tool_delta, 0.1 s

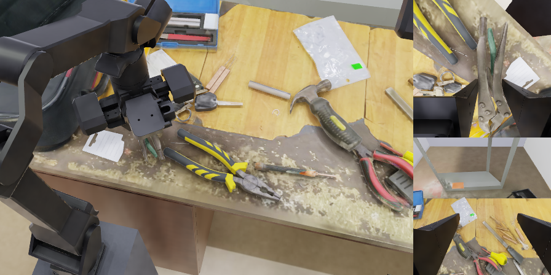R 329 430 408, 18 64 75, 97 0 -23, 86. L -114 664 395, 0 100 0, -92 0 -39, 32. Camera 717, 0 88 48, 100 0 0

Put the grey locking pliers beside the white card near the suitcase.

R500500500 L503514505499499504468
